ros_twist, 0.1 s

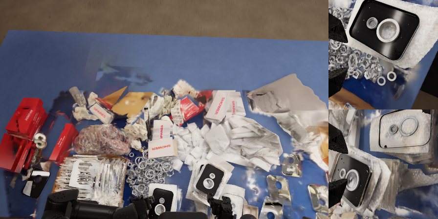R 278 -220 270, 52 -8 -85, 14 99 0, 49. L 255 155 180, 29 -1 -96, -30 95 -10, 49. Camera 67 52 1527, 49 1 -87, 4 -100 1

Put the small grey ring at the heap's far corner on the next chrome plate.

right_twist: {linear: {x: 0.000, y: 0.000, z: 0.000}, angular: {x: 0.00, y: 0.00, z: 0.00}}
right_gripper: {position: 0.050}
left_twist: {linear: {x: -0.006, y: 0.046, z: 0.019}, angular: {x: 0.00, y: 0.00, z: 0.00}}
left_gripper: {position: 0.050}
